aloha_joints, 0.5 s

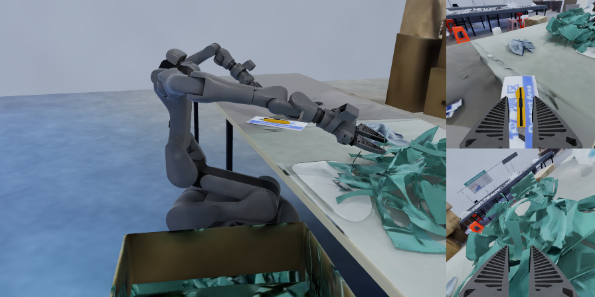R joints 27 -60 -121 -74 140 -10 -11, 594 -384 158, 91 10 -41, -14 -85 -52, 41. L joints 154 46 -106 -145 -102 65 -7, 101 371 148, 77 -22 -59, -28 -96 -1, 48. Base. Camera 322 -1764 619, -20 92 -34, 98 21 0
[2.690, 0.795, -1.847, -2.531, -1.784, 1.131, -0.128, 0.40, 0.465, -1.048, -2.121, -1.296, 2.447, -0.168, -0.199, 0.34, 0.000, 0.000, 0.000]

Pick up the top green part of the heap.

[2.690, 0.795, -1.847, -2.531, -1.784, 1.131, -0.128, 0.41, 0.446, -1.016, -2.117, -1.251, 2.455, -0.171, -0.183, 0.35, 0.000, 0.000, 0.000]
